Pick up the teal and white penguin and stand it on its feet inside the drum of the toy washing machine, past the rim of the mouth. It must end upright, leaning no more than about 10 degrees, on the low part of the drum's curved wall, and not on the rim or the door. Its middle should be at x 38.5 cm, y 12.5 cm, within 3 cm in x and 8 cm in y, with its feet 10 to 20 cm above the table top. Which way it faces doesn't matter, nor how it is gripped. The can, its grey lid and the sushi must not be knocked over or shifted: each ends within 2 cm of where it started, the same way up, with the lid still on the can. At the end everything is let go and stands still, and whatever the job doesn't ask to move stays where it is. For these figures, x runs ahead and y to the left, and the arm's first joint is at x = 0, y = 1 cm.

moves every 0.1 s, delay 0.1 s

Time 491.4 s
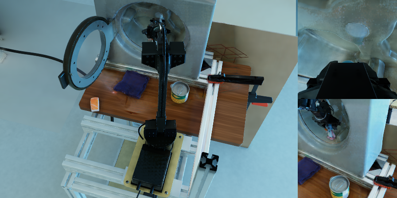C556 R503705463497577563400499496047

R500494502
R500494502
R500495501
R500497501
R500489493
R501481485
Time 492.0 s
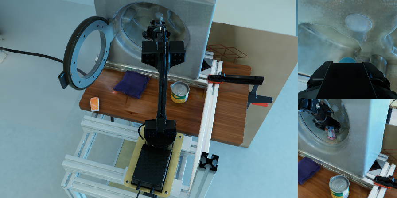C556 R503705462497578563400499496049

R499477476501499500500
R497479469
R495481466501498500500
R495486479
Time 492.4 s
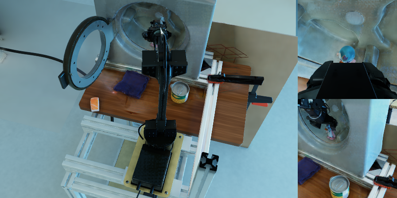C556 R504697452497577564400499497049

R491492478501496500500
R486496472499494500500
R484495471500494500500
R486495477501494500500
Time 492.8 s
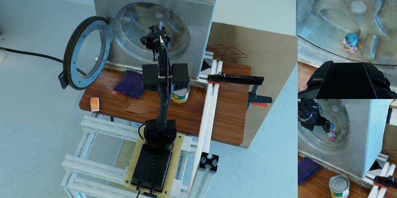C556 R501694443494577564400499492049

R491498485500496500500
R492498488500497500500
R490499488500496500500
R490499487499495500500
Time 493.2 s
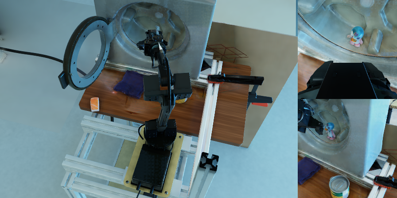C556 R499694438492577564401499488049

R492498489500496500500
R493498491500497500500
R493499492500497500500
R494499492500497500500
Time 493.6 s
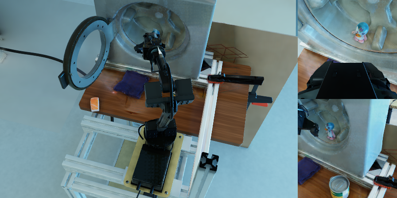C556 R497693434490577563401499486049

R494500492500497500500
R494499492500497500500
R494500494
R496499496
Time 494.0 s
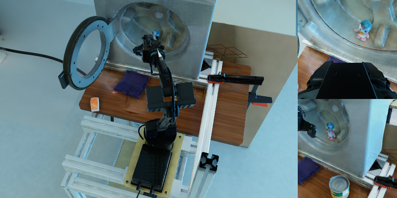C556 R496693432489577563401499484049

R497499498
R497500498
R497500498
R497500498
R498500499
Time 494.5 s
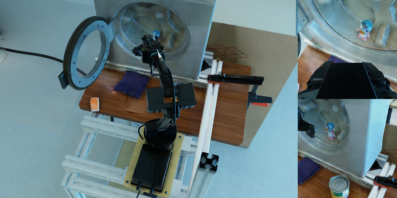C556 R495693432488577563401499483049

hold
hold
hold
hold
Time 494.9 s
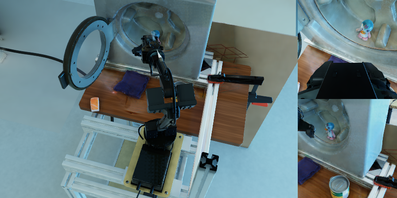C556 R495693432488577563401499483049

hold
hold
hold
hold
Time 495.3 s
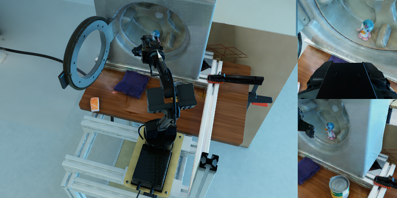C556 R495693432488577563401499483049

hold
hold
hold
hold
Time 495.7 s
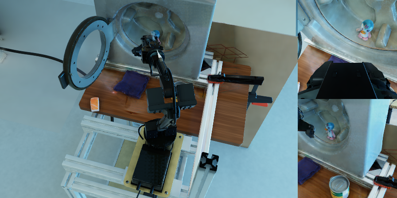C556 R495693432488577563401499483049

done
